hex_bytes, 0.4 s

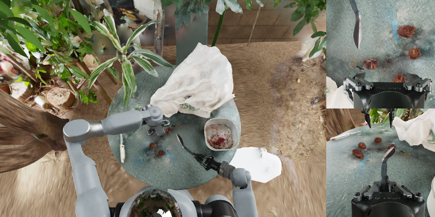R 192 1248 239, -67 56 50, 60 1 80, 23. L -29 1209 391, 12 99 6, -87 14 -46, 101. Camera 1313, -1 91 41, 100 1 0

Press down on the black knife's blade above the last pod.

6377BE7357E47FE7E3FFF7E09C870F8018017F9002
